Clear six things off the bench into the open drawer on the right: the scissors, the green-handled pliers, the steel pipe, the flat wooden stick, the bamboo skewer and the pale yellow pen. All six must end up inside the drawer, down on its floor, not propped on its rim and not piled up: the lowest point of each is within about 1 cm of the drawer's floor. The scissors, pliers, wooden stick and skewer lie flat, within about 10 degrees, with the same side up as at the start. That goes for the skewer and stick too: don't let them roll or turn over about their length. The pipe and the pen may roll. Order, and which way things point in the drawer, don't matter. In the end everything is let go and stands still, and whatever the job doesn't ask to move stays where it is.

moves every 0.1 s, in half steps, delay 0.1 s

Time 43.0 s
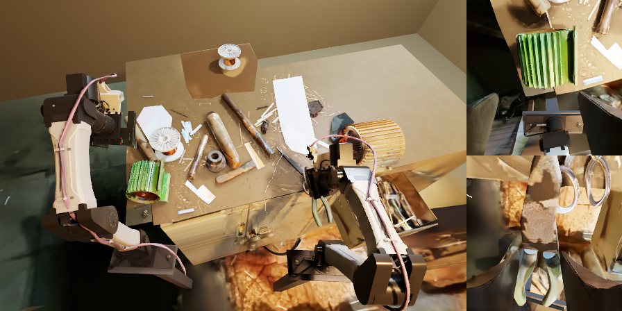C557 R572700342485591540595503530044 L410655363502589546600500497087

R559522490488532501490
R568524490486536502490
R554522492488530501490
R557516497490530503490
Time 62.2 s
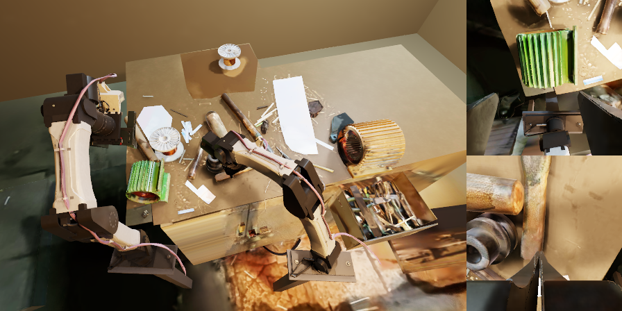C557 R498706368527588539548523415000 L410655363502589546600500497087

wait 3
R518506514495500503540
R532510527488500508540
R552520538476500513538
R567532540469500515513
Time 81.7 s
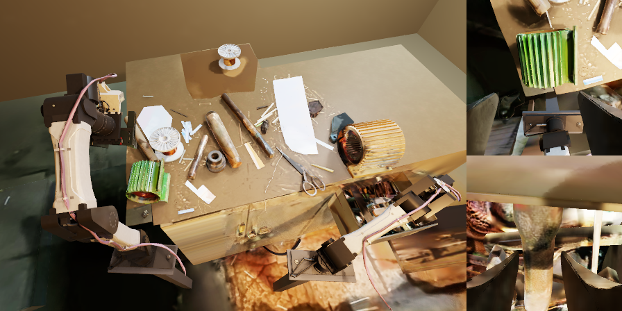C557 R684763349519597511526506404045 L410655363502589546600500496087

R505484503
R503484503
R502458501
R501434502
R485390498
R472348497
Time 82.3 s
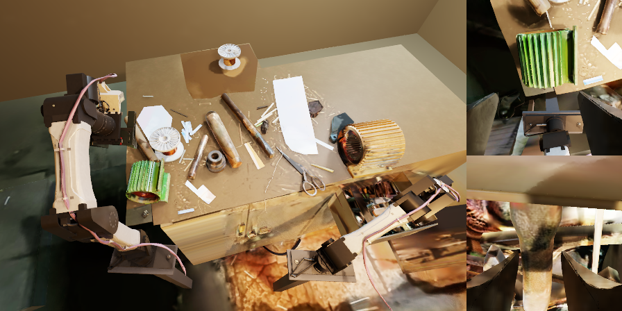C557 R682764348516598510525506403045 L410655363502589546600500496087

R491354506506500490500
R483348507507498486500
R450358499502494491500
R424376494499492496493
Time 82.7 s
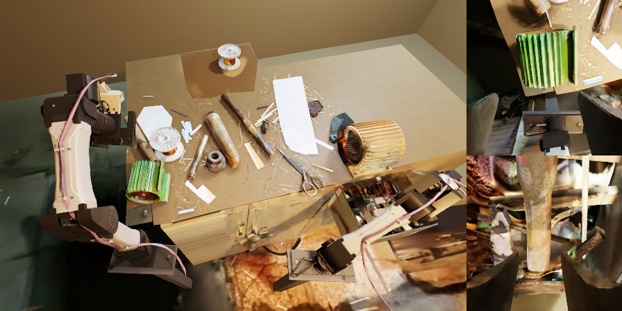C557 R677749345515598509526505403045 L410655363502589546600500496087

R426390501502490491493
R427406499501488489495
R450426499501492489500
R451430501503492487500
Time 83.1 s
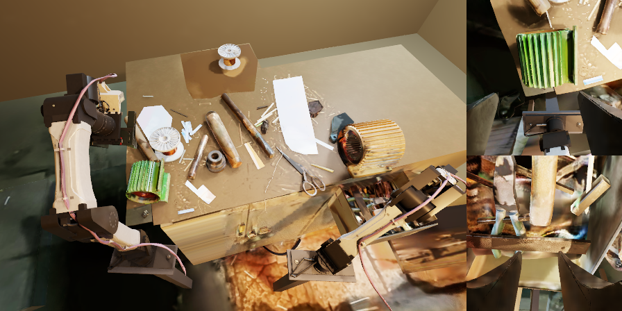C557 R664739343512599508530504405039 L410655363502589546600500496087

R442430499504492484500
R427424497504492484500
R449428503506494484500
R449432503508496483500
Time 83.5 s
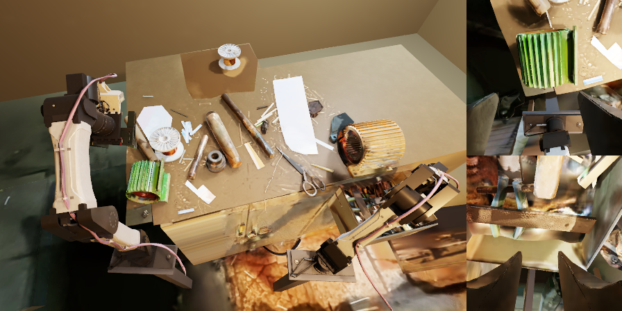C557 R653734342513599509535504407039 L410655363502589546600500496087

R440438500508498483500
R422434496508496483500
R444440501508498483500
R446442500508500483500
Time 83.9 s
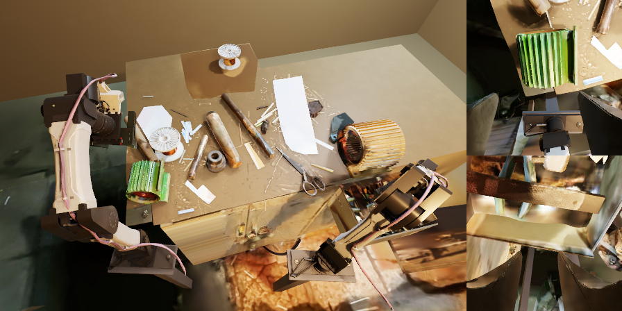C557 R642728342516598512540504408039 L410655363502589546600500496087

R437446498508500483500
R420444497510500483500
R444448501510502485500
R444452501510502485500
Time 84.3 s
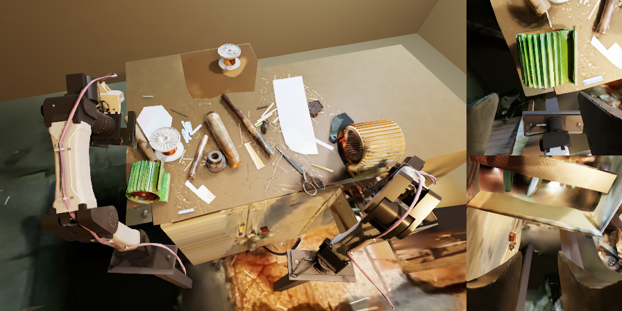C557 R631724341520597515543505410039 L410655363502589546600500496087

R435456497509500487500
R418454495508498485500
R441456497509502487500
R440460493509502487500
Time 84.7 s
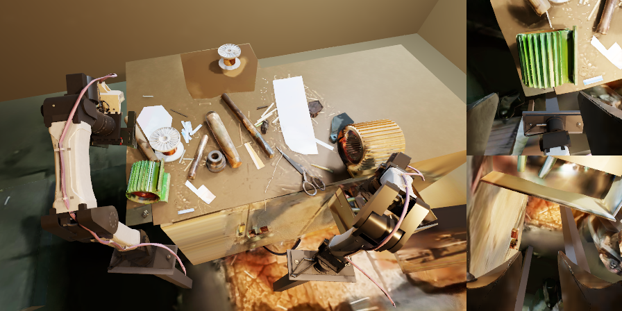C557 R620719342523595518547506412039 L410655363502589546600500496087

R431464492508502490500
R417462491509500489500
R441466495509504489500
R442468493509504489500
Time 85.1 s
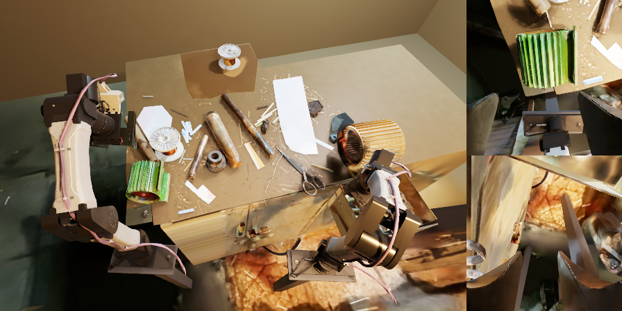C557 R609715342525594522551506414039 L410655363502589546600500496087

R433470491508504490500
R419468493509500489500
R443470495511504489500
R445474494512506491500
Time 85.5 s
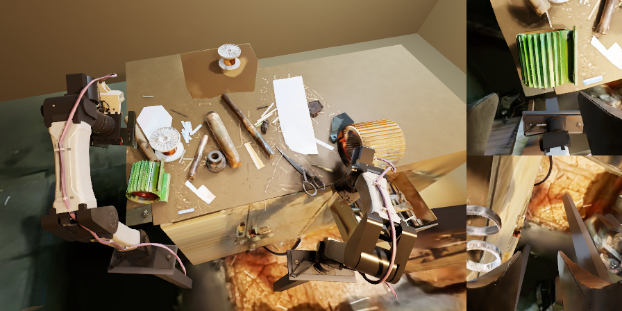C557 R596712343526593524556506417039 L410655363502589546600500496087

R438474494510506491500
R424472496510502491500
R448474498512506492500
R449470503516508491500
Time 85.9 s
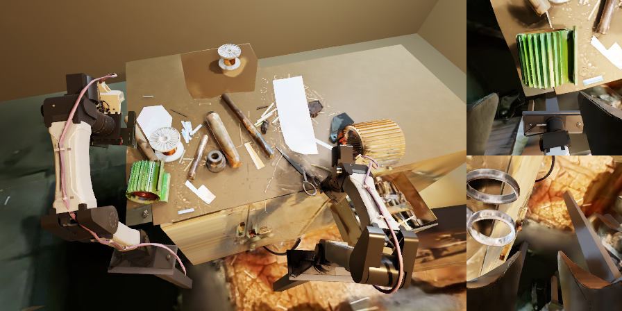C557 R584710342527593525560504420039 L410655363502589546600500496087

R441466506516506491500
R428462511518502491500
R449460518521506494500
R450462522521506494500
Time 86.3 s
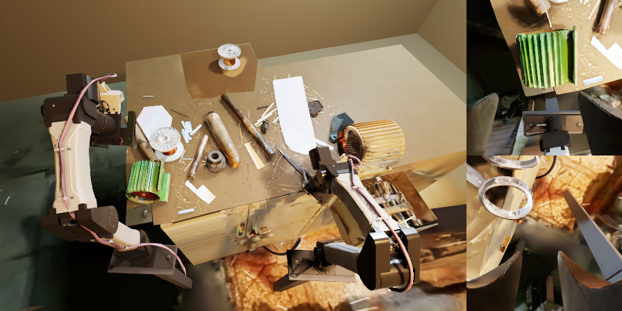C557 R572709342528592527564503423039 L410655363502589546600500496087

R441464518517504495500
R427462520517500495500
R447464519518504497500
R448464520520504497500
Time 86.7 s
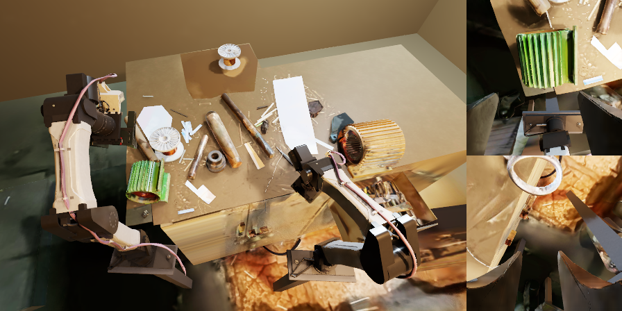C557 R561707343528591530568503427039 L410655363502589546600500496087

R439464519518502497500
R423462521518500497500
R445464519518502499500
R443464520519502501500
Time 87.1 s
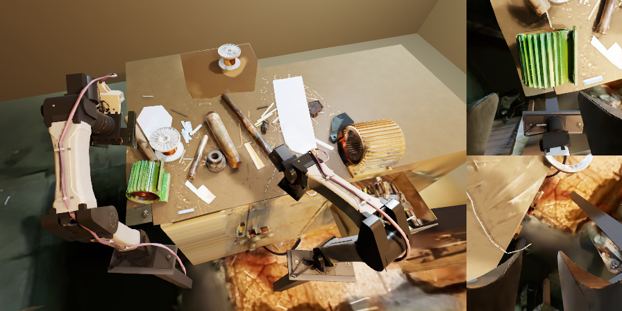C557 R550705345529590532571502430039 L410655363502589546600500496087

R437462519519500501500
R420460520518496499500
R445464517517500502500
R445462517517500502500
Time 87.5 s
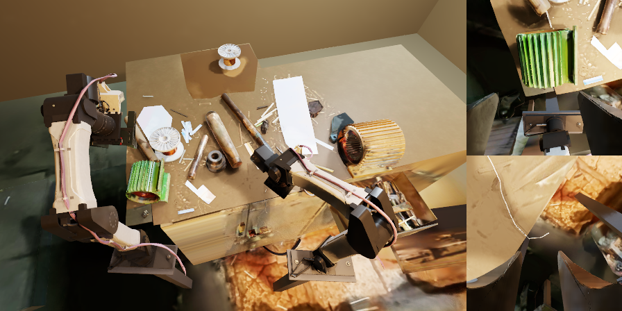C557 R538703347528589536574504433039 L410655363502589546600500496087

R438460517517498502500
R418458518519494501500
R440462516517498502500
R442462516517498502500
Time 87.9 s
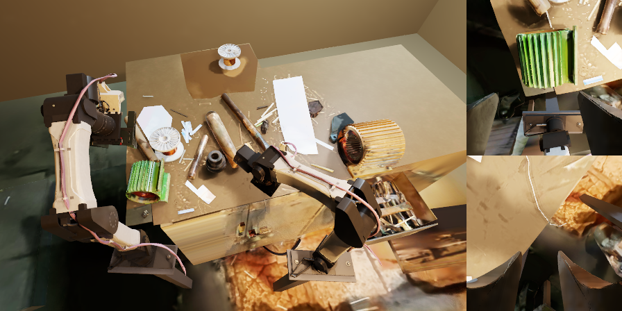C557 R526702348527588539578504437039 L410655363502589546600500496087

R436460517517498502500
R420458520517494502500
R442462516515496502500
R443462518518496504500
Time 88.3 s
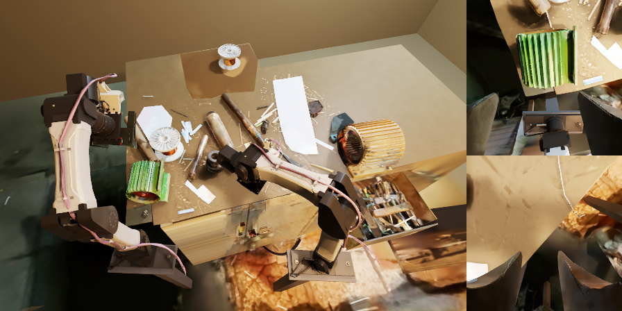C557 R514700350527587542580504441039 L410655363502589546600500496087

R437460521518494504500
R421460523519490503500
R445464517517494502500
R446468523517492502500
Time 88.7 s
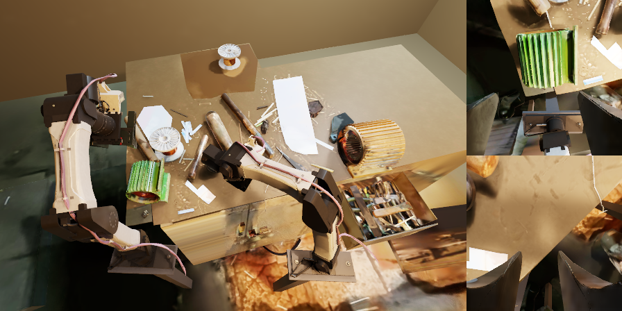C557 R503699353524586546583506445039 L410655363502589546600500496087

R438466531519492501500
R426468539521488501500
R447470527518490499500
R453472531520488499500
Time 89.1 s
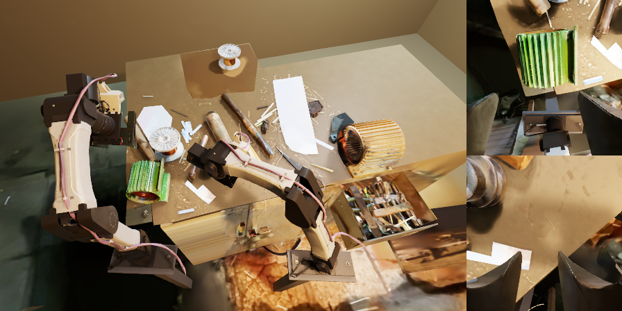C557 R491699357522583551586508449039 L410655363502589546600500496087

R447470541522486498500
R436474548524484498500
R454474535520486497500
R457474541522486498500
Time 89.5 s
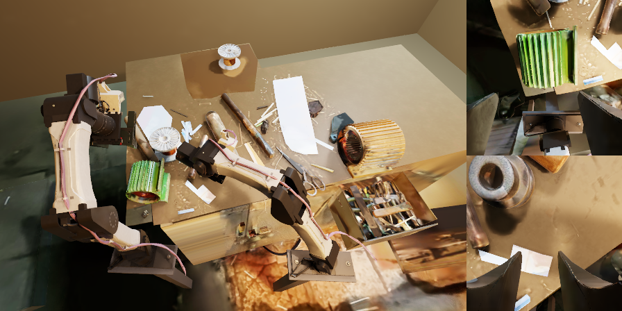C557 R482701363520580556589509455039 L410655363502589546600500496087

R450470553525486501500
R443474563529484500500
R465476547522488498500
R472478549524488496500
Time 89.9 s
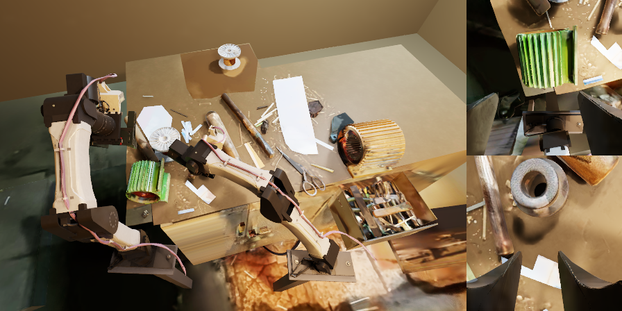C557 R473703371515575564592513463039 L410655363502589546600500496087

R467474563527486499500
R463476570529486500500
R482478555522490496500
R493480550519494495500
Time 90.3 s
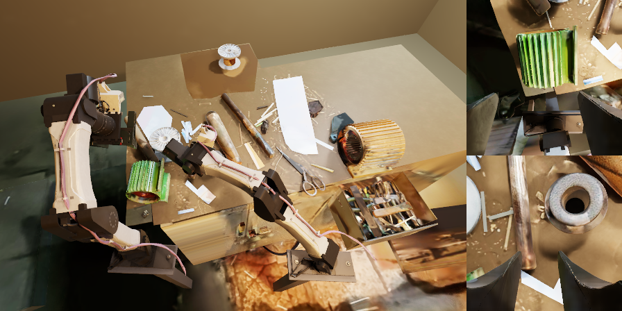C557 R465706379508569572594518472039 L410655363502589546600500496087

R492476548520496499500
R494474545519496501500
R500476537516498500500
R504482530514498496500
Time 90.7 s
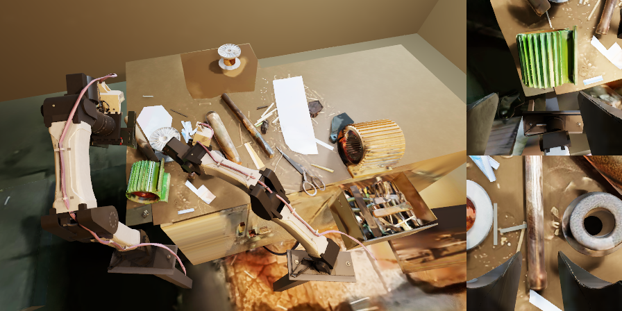C557 R462708385505565576595520477039 L410655363502589546600500496087

R508490523511500493500
R509496518509500494500
R508490521509500495500
R508482521510502499500
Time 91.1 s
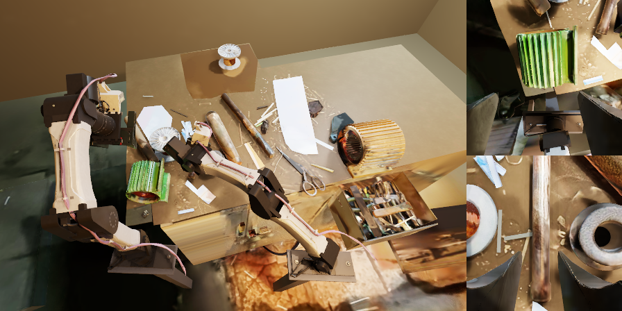C557 R460709388502562579596521481039 L410655363502589546600500496087

R510484520510502497500
R512488515507502496500
R515490508507504494500
R514486507505504497500
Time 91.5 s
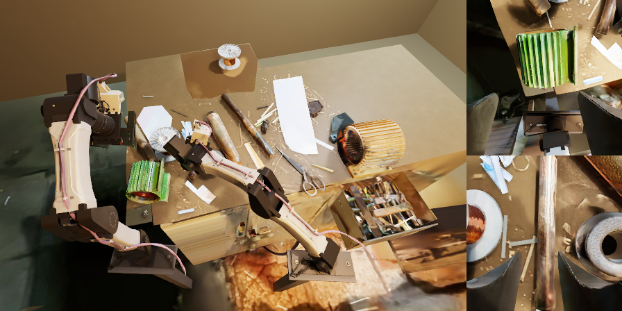C557 R459710391501560580596522482039 L410655363502589546600500496087

R512482507506504498500
R512480505506504498500
R514480505506504498500
R512480505506504498500
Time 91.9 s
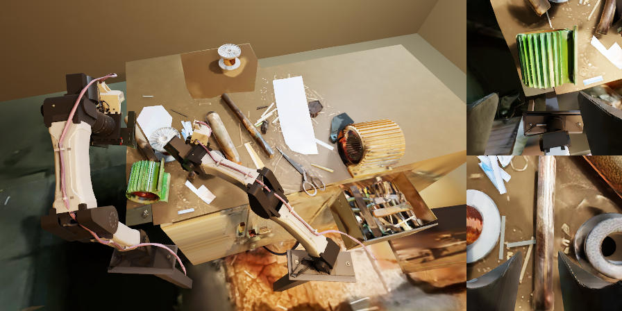C557 R460710391502560580596520482039 L410655363502589546600500496087

R507476504504504501500
R503470503505502503500
R501472502503502505500
R498474501503500505500
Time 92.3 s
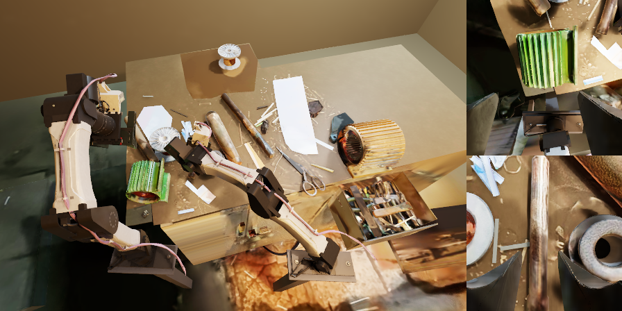C557 R461711391505559581596518481039 L410655363502589546600500496087

R498474501502500506500
R498478501
R498484501
R498492499
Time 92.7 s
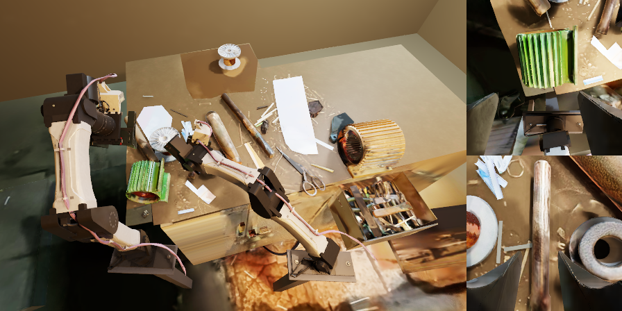C557 R461709392504558581596520481039 L410655363502589546600500496087

R498496499
hold
R496496499
R496496501
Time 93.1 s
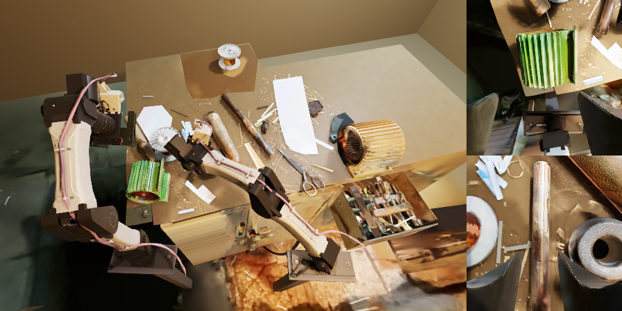C557 R461709391504558581596520481039 L410655363502589546600500496087

R496496501
R494496502
R496496501
R496496501
hold
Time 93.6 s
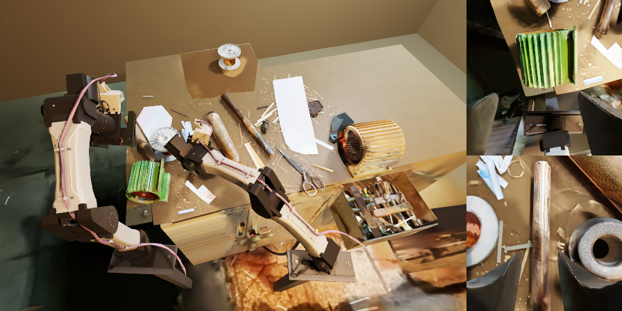C557 R461708391504558581596520481039 L410655363502589546600500496087

hold
R494524502501502502500
R490544503500504500500
R492562500
R492576500498504494500
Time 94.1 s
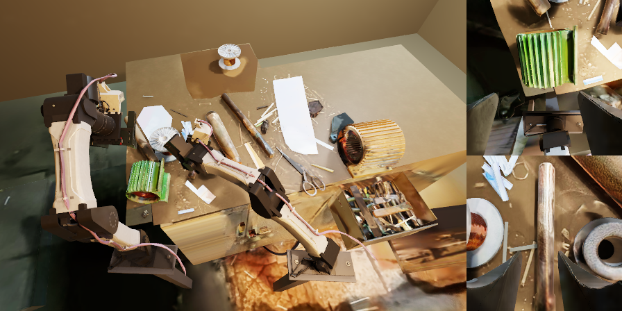C557 R460707392502557582595524481039 L410655363502589546600500496087

R495592497497504490500
R497600497495502489500
R499594496497502488500
R502586493496502486500
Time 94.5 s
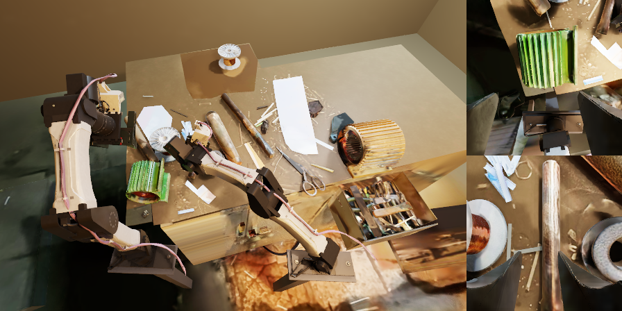C557 R458710393501556583594527480039 L410655363502589546600500496087

R506590492494502485500
R508592492494502485500
R506588492494502485489
R506582492496500486489
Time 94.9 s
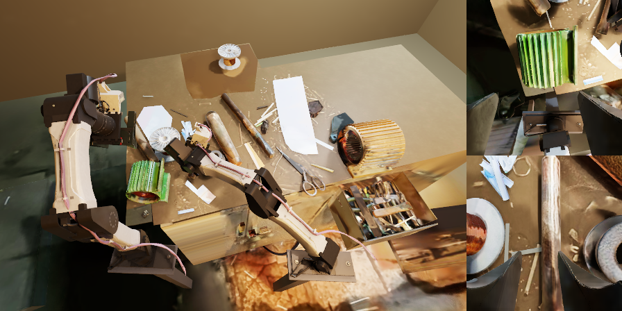C557 R458714394502557582594527479036 L410655363502589546600500496087

R507578494496500486493
R512576491496500485500
R515580488493500483500
R515580488493500481500
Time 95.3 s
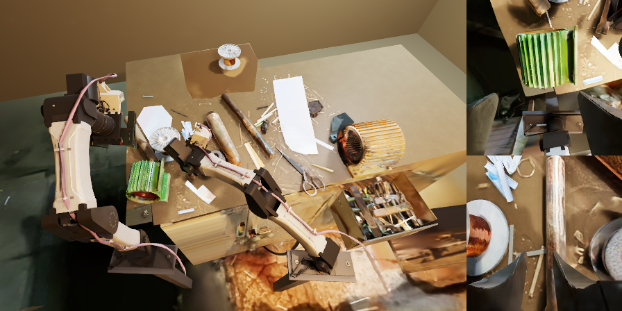C557 R456714394501556583594529480028 L410655363502589546600500496087

R517578487493502481500
R515578486493500483500
R513568488494500485500
R508544492497500488500
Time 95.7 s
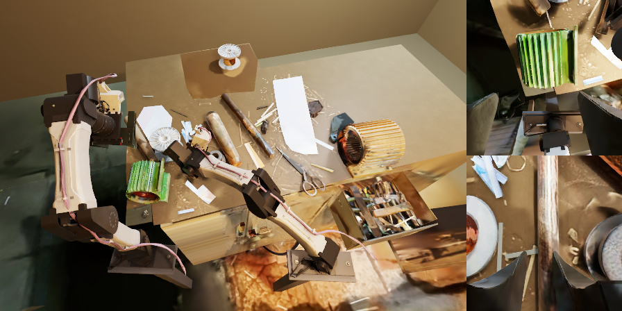C557 R458719394504557582594525479027 L410655363502589546600500496087

R504530493496500493500
R502528493497498495500
R496522493
R493506496
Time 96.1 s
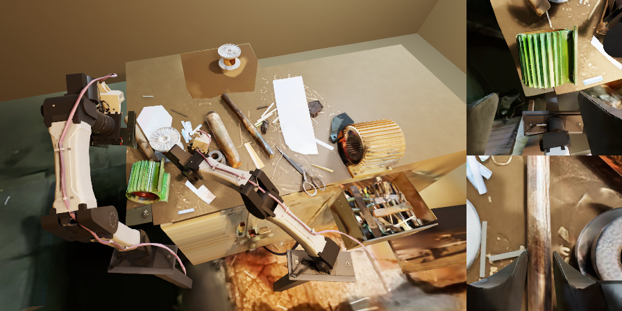C557 R459724393507557582595520478027 L410655363502589546600500496087

R495488497
R495488497
R495488497
R495490497
R495490497
R495490497
R495490497
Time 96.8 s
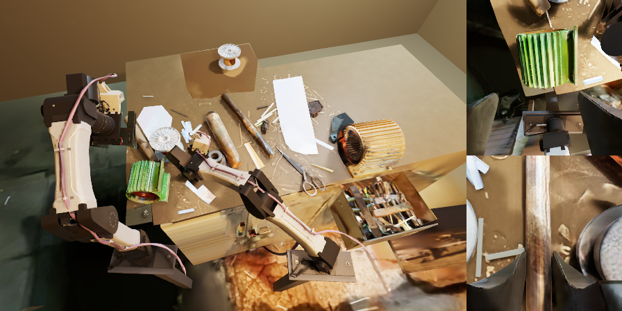C557 R459725393507557582596520478027 L410655363502589546600500496087

R496490499
R496490499
R498490499499500502473
R498490499501500502473
R498490501501500502475
R498490501501500502475
